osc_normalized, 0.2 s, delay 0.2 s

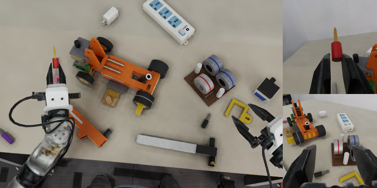R 305 -215 160, 68 71 -20, 72 -69 0, 48. L 347 248 179, 96 28 5, 29 -93 -23, 14. Camera 60 -6 935, 32 5 -95, 15 -99 0

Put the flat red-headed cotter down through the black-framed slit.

[0.000, 0.000, 0.000, 0.000, 0.000, 0.000, -0.18, 0.084, -0.205, 0.110, 0.251, -0.099, -0.236, 1.00]
